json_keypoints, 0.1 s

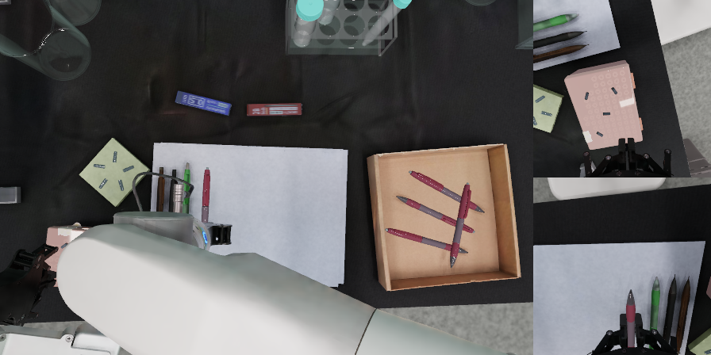R 415 55 46, 0 -1 -100, 12 99 -1, 9. L 371 256 96, 0 1 -100, -94 33 0, 3. Camera 463 -31 594, 4 -2 -100, -7 -100 2
{"right": {"points": [415.0, 56.1, 165.9, 413.3, 41.1, 45.9, 416.7, 69.8, 45.8]}, "left": {"points": [370.3, 255.2, 216.1, 359.9, 260.0, 96.1, 381.2, 252.5, 96.1]}}

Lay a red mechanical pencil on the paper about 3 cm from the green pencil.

{"right": {"points": [413.9, 53.8, 162.4, 412.6, 43.1, 42.4, 414.9, 62.9, 42.3]}, "left": {"points": [370.3, 255.3, 216.0, 361.1, 259.6, 96.0, 380.0, 252.9, 96.0]}}
